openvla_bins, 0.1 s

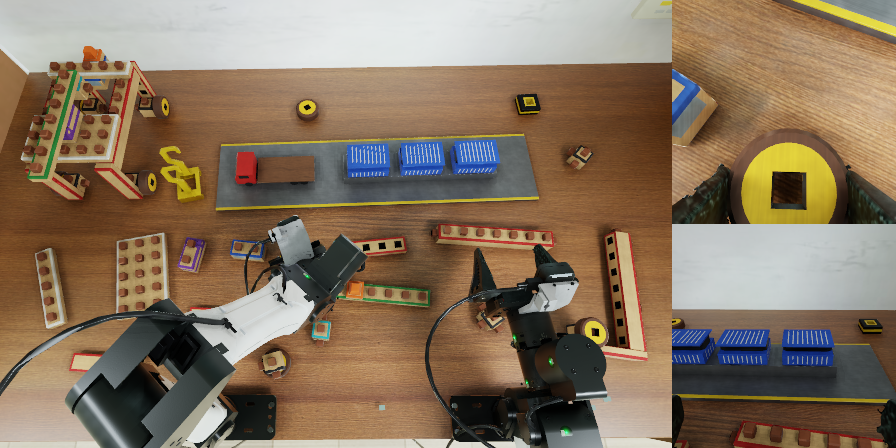R 271 48 629, -9 -89 44, 100 -7 6, 94. L -81 61 785, -28 -28 92, 91 -39 16, 51. Camera 785, -1 -36 -93

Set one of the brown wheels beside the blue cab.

128 128 128 128 128 128 255 128 129 130 128 127 128 25
